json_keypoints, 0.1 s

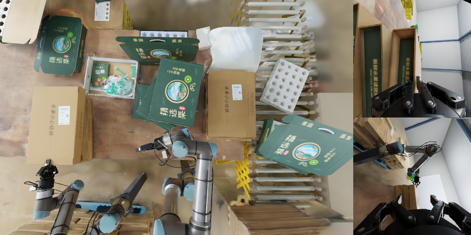R 406 -99 390, 2 98 -19, 17 19 97, 88. L 536 513 301, 95 -21 -21, 21 -4 98, 12. Camera 448 -354 1225, 8 -3 -100, -34 -94 0
{"right": {"points": [404.1, -216.5, 412.7, 396.9, -108.8, 337.7, 415.6, -88.8, 441.7]}, "left": {"points": [421.1, 538.3, 326.4, 538.9, 512.3, 316.5, 532.3, 513.6, 285.4]}}

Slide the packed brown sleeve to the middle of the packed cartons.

{"right": {"points": [344.5, -303.2, 388.0, 334.4, -212.7, 293.0, 382.8, -177.5, 382.5]}, "left": {"points": [402.7, 551.0, 326.1, 519.5, 526.3, 310.5, 515.4, 527.2, 290.9]}}
